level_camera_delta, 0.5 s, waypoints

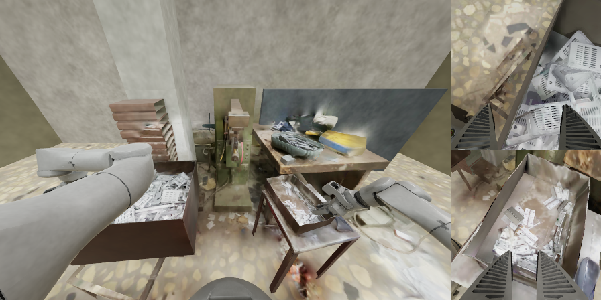R 497 640 447, -16 89 42, 82 -12 56, 44. L -614 572 359, -23 97 -1, -45 -10 89, 119. Base. Camera 1405, 0 50 86, 100 0 0

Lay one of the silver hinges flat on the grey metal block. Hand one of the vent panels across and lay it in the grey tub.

R500500500500500500501 L500500500 B525502500
